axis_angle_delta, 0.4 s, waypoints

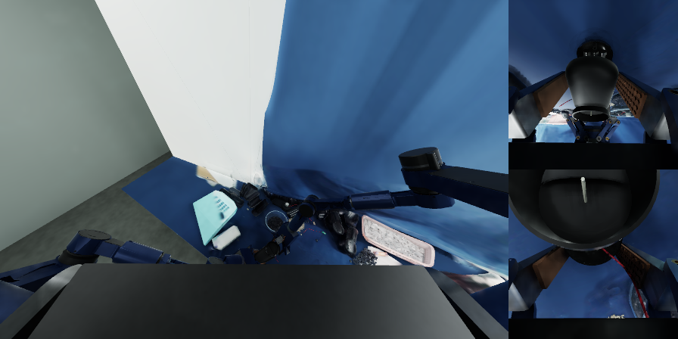R 274 -129 42, -17 30 -94, 87 50 0, 62. L 217 -37 64, 26 -49 -83, 87 49 -2, 62. Base. Camera 20 1 896, 71 -1 -70, 0 -100 1

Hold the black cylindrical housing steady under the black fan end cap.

right position: 0.0 0.0 0.0; gripper: 5.2
left position: 0.3 -0.1 0.1; rotation: 0.36 -0.85 -0.38 1.5; gripper: 5.2
base: 0.0 0.0 0.0
